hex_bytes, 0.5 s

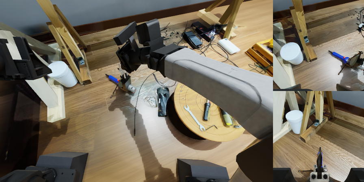R -53 370 310, -71 53 46, 55 1 84, 33. L -325 262 197, 2 67 74, 100 0 -3, 74. Camera 635, 0 90 43, 100 0 0

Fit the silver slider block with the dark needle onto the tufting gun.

76F80184D7F482B7EDFFF800800800800800800000
